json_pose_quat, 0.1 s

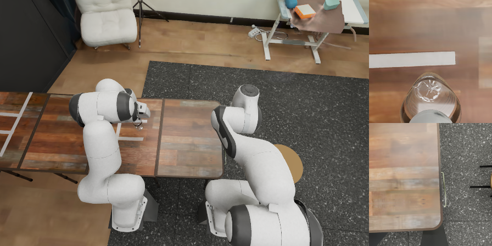R 326 -253 446, -2 2 -100, -4 -100 -2, 78. L 504 296 149, 0 0 -100, -1 -100 0, 38. Camera -142 -31 1355, 46 1 -89, 4 -100 2
{"right": {"position": [0.326, -0.253, 0.446], "rotation": [0.010, -1.000, 0.020, 0.010], "gripper": 0.078}, "left": {"position": [0.504, 0.296, 0.149], "rotation": [0.002, 1.000, -0.003, 0.000], "gripper": 0.038}}

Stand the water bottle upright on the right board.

{"left": {"gripper": 0.030}}
